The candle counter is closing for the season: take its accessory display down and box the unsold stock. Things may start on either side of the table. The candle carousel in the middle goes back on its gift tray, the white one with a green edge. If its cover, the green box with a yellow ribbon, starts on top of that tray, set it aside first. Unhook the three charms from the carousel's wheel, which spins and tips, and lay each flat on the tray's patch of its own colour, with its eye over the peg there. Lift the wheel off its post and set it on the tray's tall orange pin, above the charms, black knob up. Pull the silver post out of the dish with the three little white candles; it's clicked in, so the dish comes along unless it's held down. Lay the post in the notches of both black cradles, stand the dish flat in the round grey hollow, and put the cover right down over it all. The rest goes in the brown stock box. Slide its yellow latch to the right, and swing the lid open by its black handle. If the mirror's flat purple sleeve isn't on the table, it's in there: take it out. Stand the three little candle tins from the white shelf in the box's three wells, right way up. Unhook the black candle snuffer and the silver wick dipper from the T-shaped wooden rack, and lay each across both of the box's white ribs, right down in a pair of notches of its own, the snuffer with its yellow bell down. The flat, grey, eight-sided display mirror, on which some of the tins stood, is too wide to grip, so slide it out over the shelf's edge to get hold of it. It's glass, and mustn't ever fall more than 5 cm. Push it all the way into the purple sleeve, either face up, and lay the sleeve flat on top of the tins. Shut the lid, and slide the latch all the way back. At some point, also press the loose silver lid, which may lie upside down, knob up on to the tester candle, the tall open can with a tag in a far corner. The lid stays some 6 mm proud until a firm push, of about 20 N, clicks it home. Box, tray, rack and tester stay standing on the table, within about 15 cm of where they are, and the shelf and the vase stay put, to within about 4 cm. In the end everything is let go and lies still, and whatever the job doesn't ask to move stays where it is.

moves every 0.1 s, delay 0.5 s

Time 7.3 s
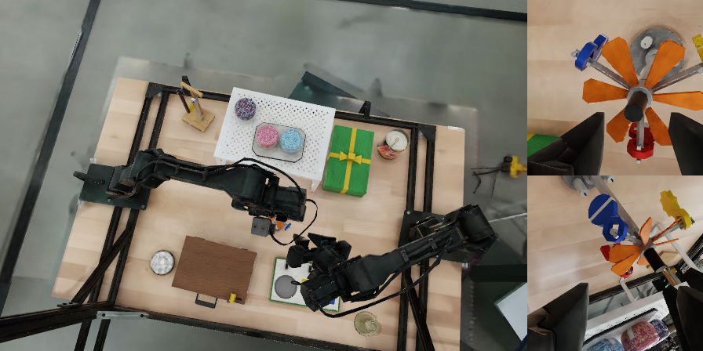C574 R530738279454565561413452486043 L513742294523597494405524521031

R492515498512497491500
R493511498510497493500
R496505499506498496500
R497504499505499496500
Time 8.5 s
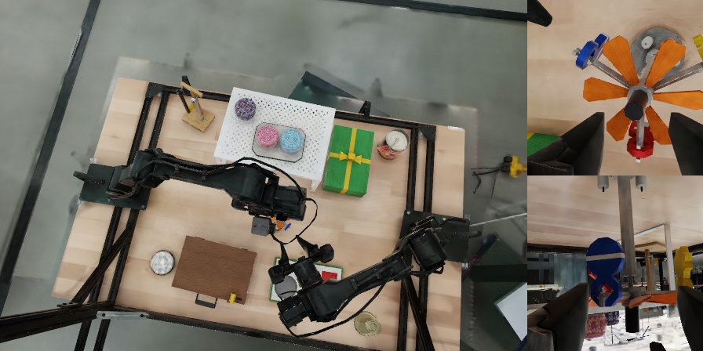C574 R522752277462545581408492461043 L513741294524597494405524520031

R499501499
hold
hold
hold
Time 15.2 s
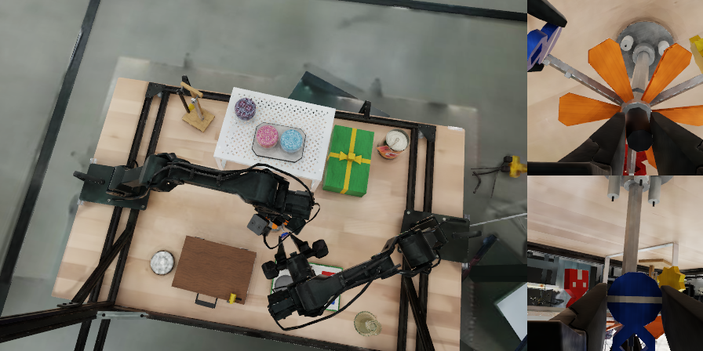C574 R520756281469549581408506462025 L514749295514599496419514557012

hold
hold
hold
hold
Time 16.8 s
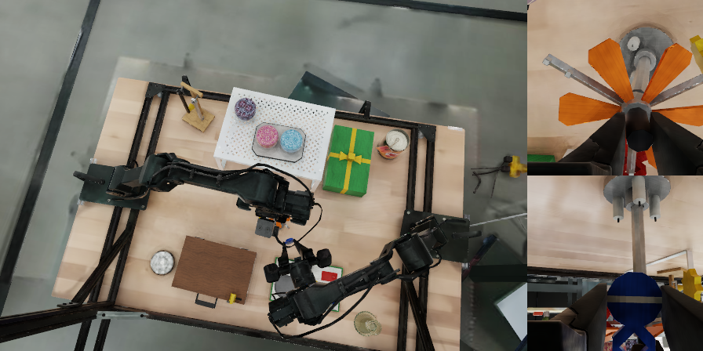C574 R524756275477558578403490479025 L514749295515599496402515515012

R508504488487514510490 L500499500494463501490
R508505488488514509490 L500499500494463501490
R508505487488514509490 L500500500494463501490
R509505487488514510490 L500500500493462501490
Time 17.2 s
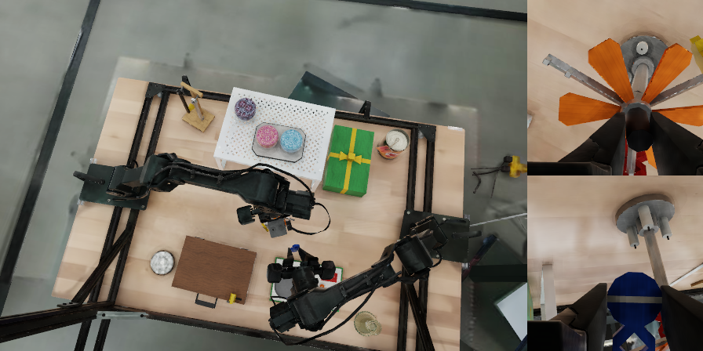C574 R528758270483568572403476500025 L514749295515599497408513462012

R509505486488513510490 L500501500493462501490
R508506487488513510490 L500500500494462501490
R508506487488514510490 L500500499494463502490
R508506487488514510490 L500499500496478501490
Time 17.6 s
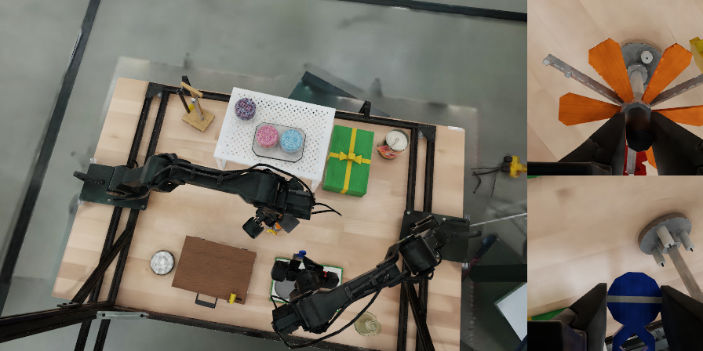C574 R531759265488577562409466524025 L513749294515599498439507421012

R508506487488514509490 L501500500498493500490
R508506487488514509490
R508507487488514509490
R508507487488514510490
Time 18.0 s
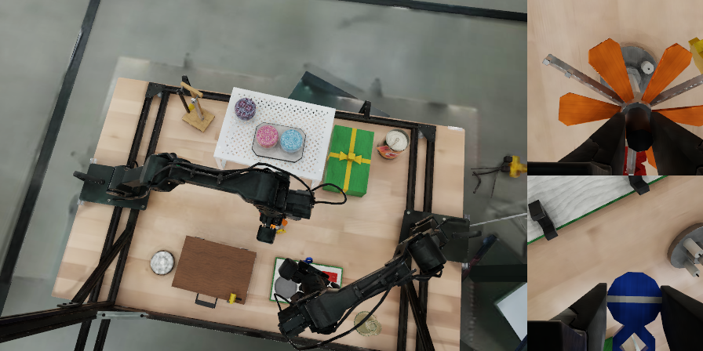C574 R535761261488584553419460544025 L513749294515599498482501402012

R508507486488513510490
R508507487488514510490
R508507487487514510490
R508507487487514510490
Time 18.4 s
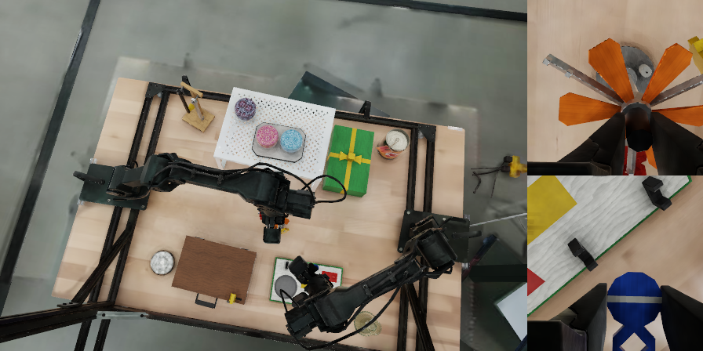C574 R539764255485590540438460568025 L513749294514599498494499400012

R508508486488514510490
R508509486488514509490
R507509487488514509490
R507509487488514509490
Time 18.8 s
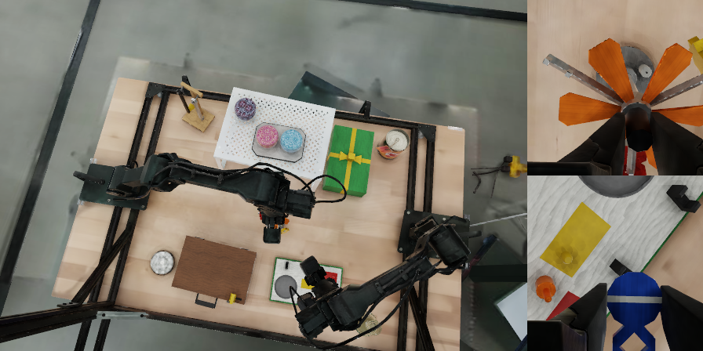C574 R542767250479594528458465584025 L513749294514599498494499400012

R507509487488514510490
R508509488489512509490
R507507489490510508490
R505506492493509506490
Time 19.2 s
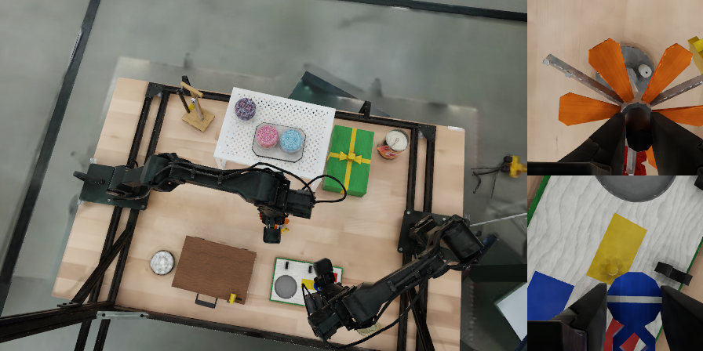C574 R545770245472594519477475594025 L513749294514599498494499400012

R502503496496505503490
R502503497497504503490
R502503496496504503490
R503503495496504503490
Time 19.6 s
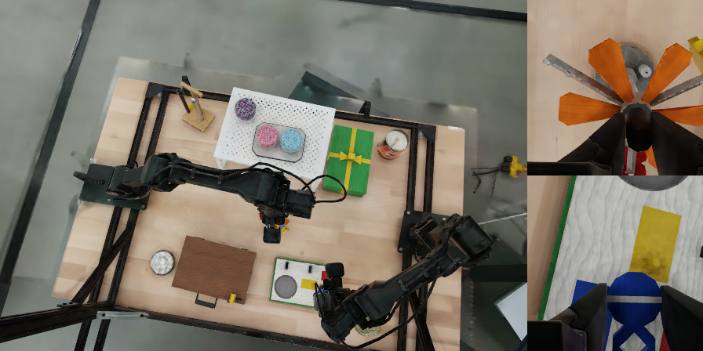C574 R549774240462592509499490599025 L513749294514599498494499400012

R502502496496504503490
R502503496497504503490
R502503497497504502490
R501502498497504502490
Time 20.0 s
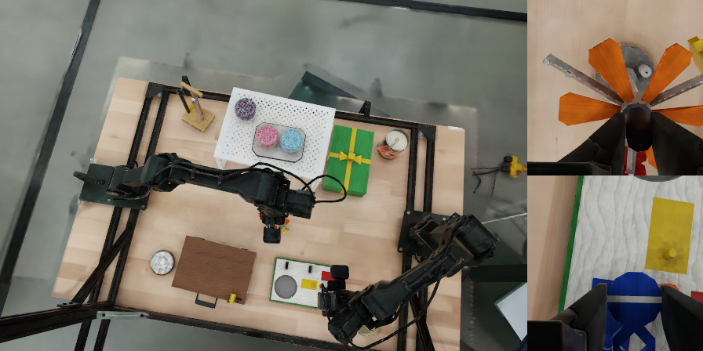C574 R550775238458591507507495600025 L513749294514599498494499400012

hold
hold
hold
hold
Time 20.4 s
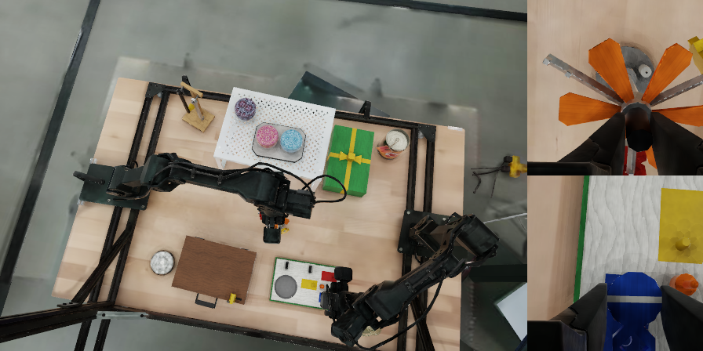C574 R551776237455589505512500599025 L513749294514599498494499400012

hold
hold
hold
hold
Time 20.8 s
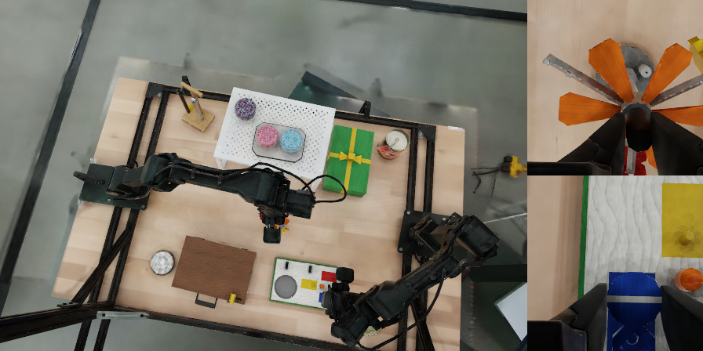C574 R551777237455589505515502599025 L513749294514599498494499400012

R500503500
R500507500
R500507500
R500505500
R500504500
R500504500
R500505500
R500506500
R500505500
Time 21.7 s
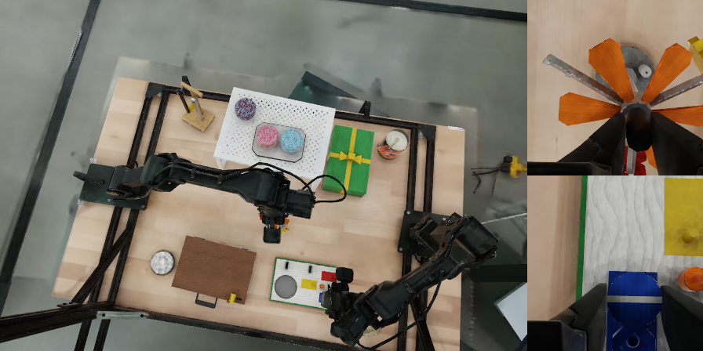C574 R551779236455589504514502599025 L513749294514599498494499400012

R500503501500500499514
R499500500500500500512
R500500500500500500509
hold
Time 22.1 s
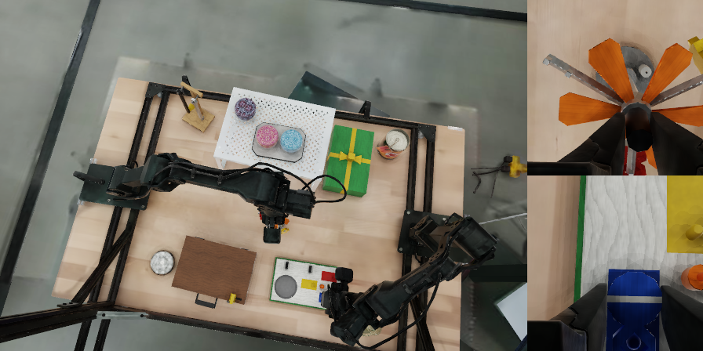C574 R551781236455589504514502599025 L513749294514599498494499400012

hold
hold
hold
hold
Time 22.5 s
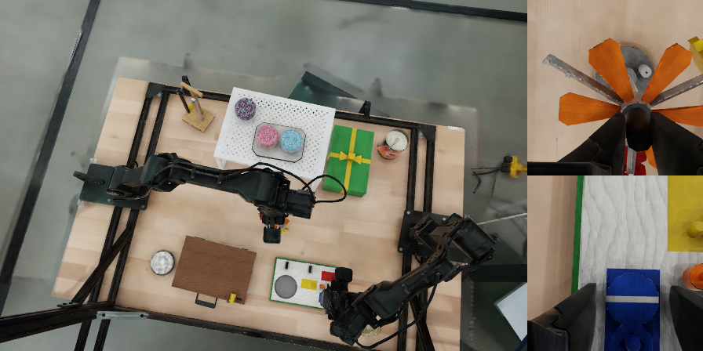C574 R551781237455589505514502599036 L513749294514599498494499400012

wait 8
R499486502503497498507
R497471505505495496507
R495474508509491494500
R493485511512488492500
R493491513513487491500
R493491513513488491500
R492491512512488491500
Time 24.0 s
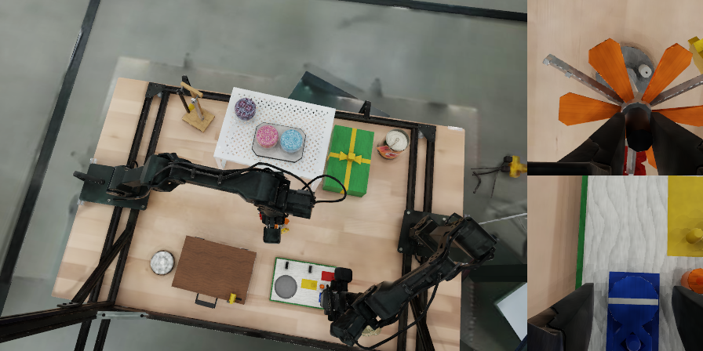C574 R550776237457590506511498599041 L513749294514599498494499400012

R493491512512487491500
R493491512513487491500
R493492512513487491500
R492492513513488491500
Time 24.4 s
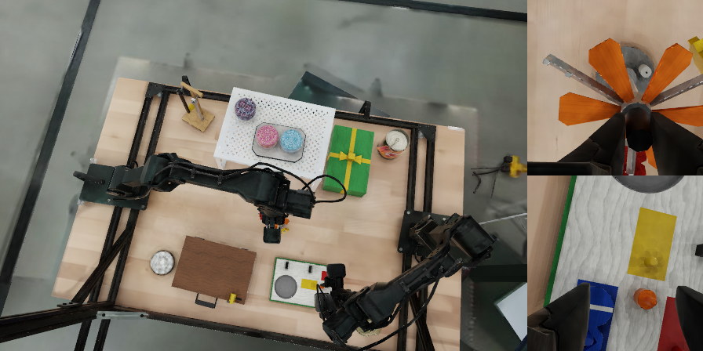C574 R547771242466593515493482598042 L513749294514599498494499400012

R492492512512488491500
R493492512513487491500
R492492513513487491500
R492493513513487491500
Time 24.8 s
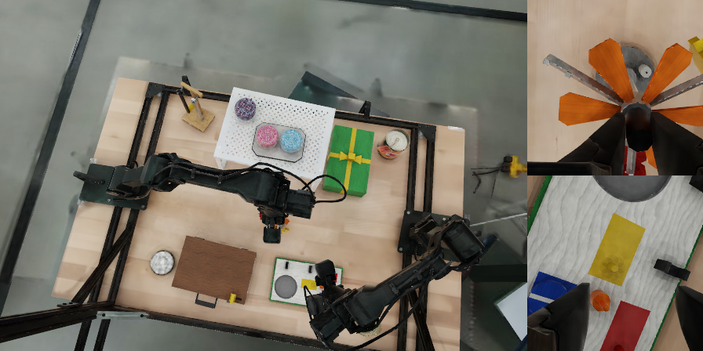C574 R545768246473593524475470592042 L513749294514599498494499400012

R492493512512488491500
R492493512512488491500
R492494512513487491500
R493494512513487491500
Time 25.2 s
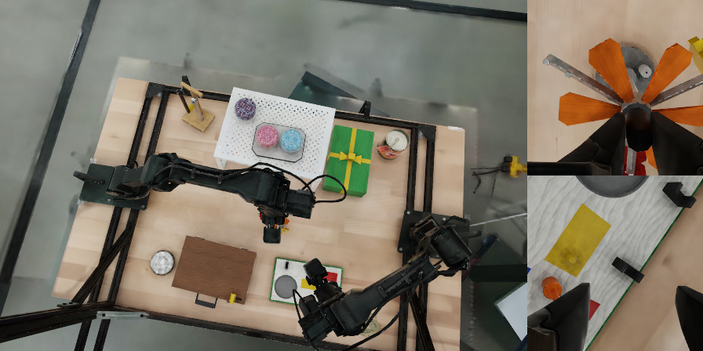C574 R542765251480591535455459579042 L513749294514599498494499400012

R492493512513487491500
R492494512513488491500
R492494512513487491500
R492494512512487491500
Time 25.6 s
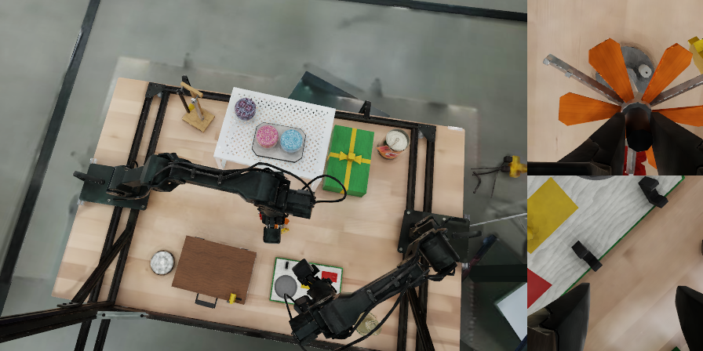C574 R538762256484586549435454560042 L513749294514599498494499400012

R492495512512487491500
R492495512513488491500
R492495512513488491500
R492496512513487491500
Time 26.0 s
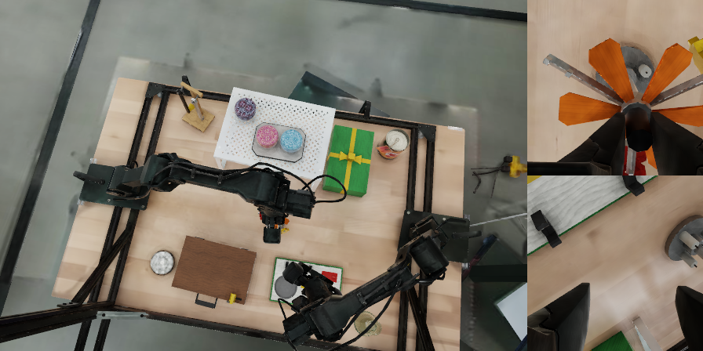C574 R534759260484578560420454539042 L513749294514599498494499400012

R491496512513487491500
R491496512513487491500
R492496512513488491500
R492497512513488491500
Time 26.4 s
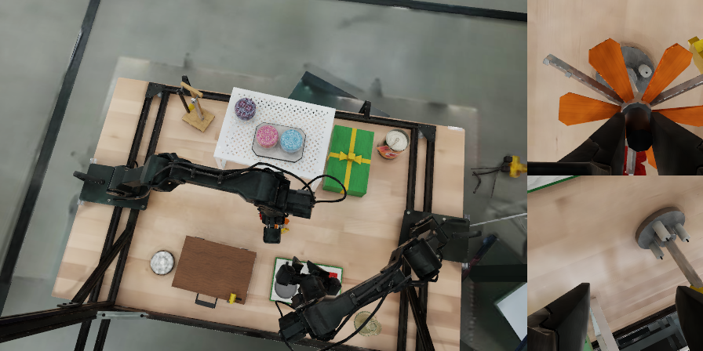C574 R531757265482569570410460516042 L513749294514599498494499400012

R491497511513488491500
R492498510512488491500
R493498509510490493500
R494499507508492495500
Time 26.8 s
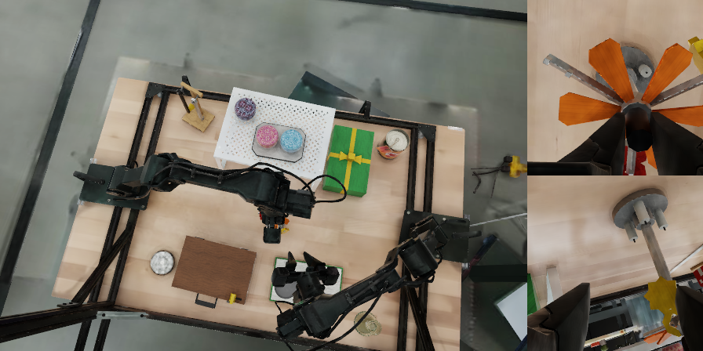C574 R528756269477560576405469495042 L513749294514599498494499400012

R497498504504496497500
R498499503503497497500
R497499504504496497500
R497499505505495496500
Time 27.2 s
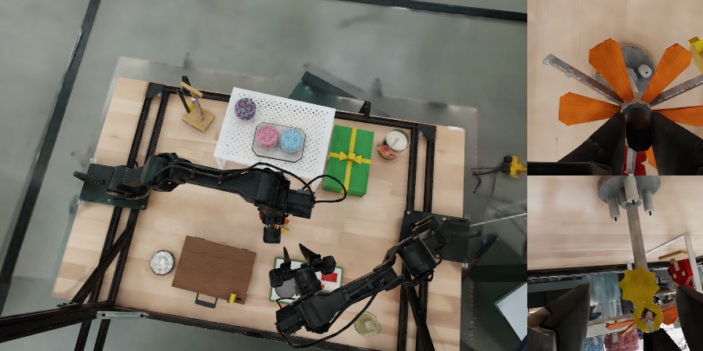C574 R525755274469549581405486473042 L513749294514599498494499400012

R497499505505495497500
R497498504505495497500
R498499503504497498500
R498499501
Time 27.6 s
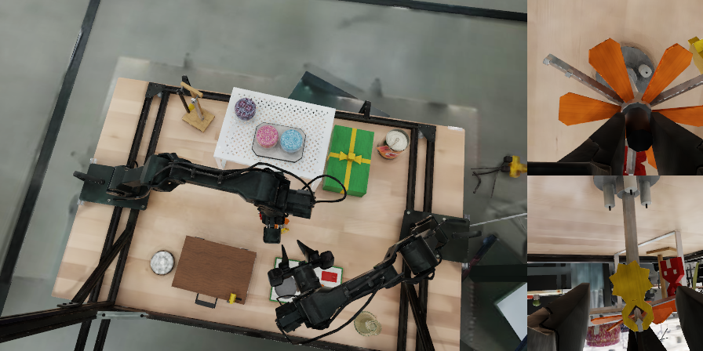C574 R524755275467547582406490468042 L513749294514599498494499400012

hold
hold
hold
R499501507499501495500
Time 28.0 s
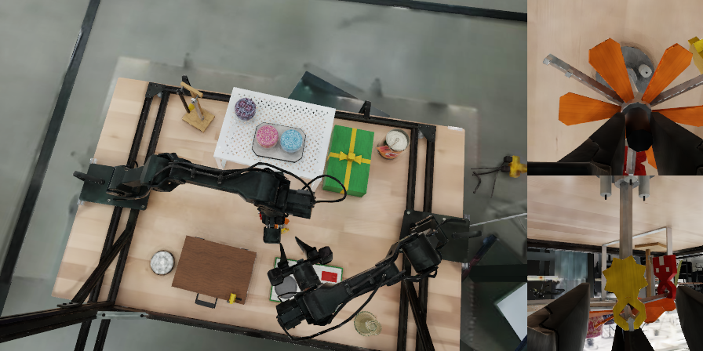C574 R522755277463543583408497461042 L513749294514599498494499400012

R497503513498501490500
R496505515499501489500
R496506514499501491500
R497505510499501496500
R497505508
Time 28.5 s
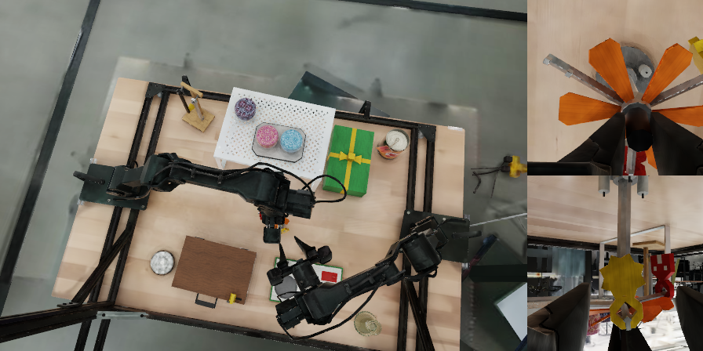C574 R522755278464543583408498461042 L513749294514599498494499400012

R498503504500500500476
R500501502500500499476
R500500500500500500484
R500500500500500500491
